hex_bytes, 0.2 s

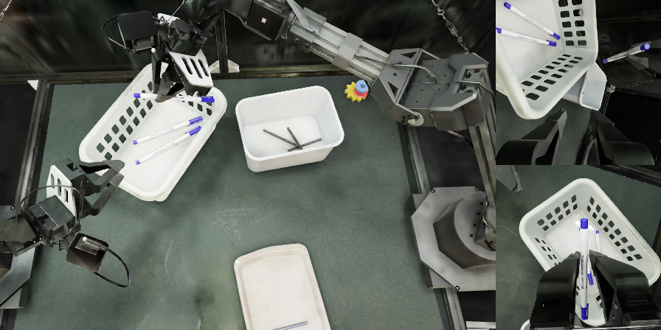R -149 571 379, -58 77 -25, -40 0 91, 8. L -211 596 243, 63 49 60, 35 -87 34, 24. Camera 796, 1 92 40, 100 -1 0

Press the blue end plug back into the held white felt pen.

7C38969347EA77B7C4FFF8047FB7FD800800800850
